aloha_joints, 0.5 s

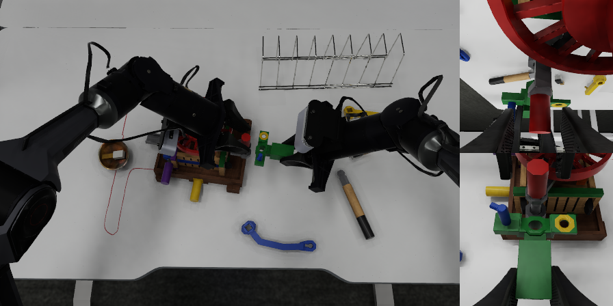R joints 5 103 -57 57 50 -111, 329 -107 123, 12 69 -72, 99 -16 1, 24. L joints -27 114 -84 -52 57 -85, 341 -19 155, -6 -71 -70, 100 -7 -1, 36. Camera -7 -10 853, 42 1 -91, 2 -100 -1
[-0.471, 1.998, -1.474, -0.910, 0.991, -1.491, 0.36, 0.094, 1.796, -1.002, 1.002, 0.871, -1.938, 0.23]

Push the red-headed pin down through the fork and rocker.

[-0.477, 1.998, -1.474, -0.916, 0.981, -1.487, 0.31, 0.094, 1.795, -1.002, 1.002, 0.871, -1.938, 0.00]
